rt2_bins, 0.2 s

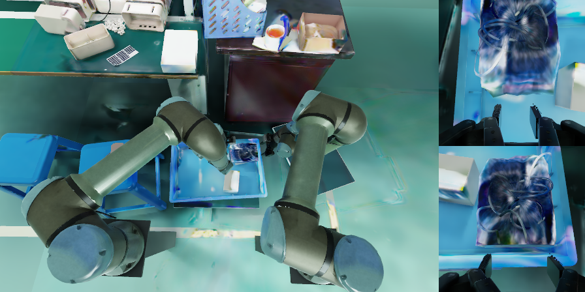R 562 -275 265, -3 35 -94, 100 9 0, 71. L 544 -37 261, 2 -23 -97, -100 -9 0, 38. Camera 53 14 1522, 38 -1 -92, 4 -100 2

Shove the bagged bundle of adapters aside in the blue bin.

0 127 129 120 128 128 128 51 127 128 118 128 128 128 197
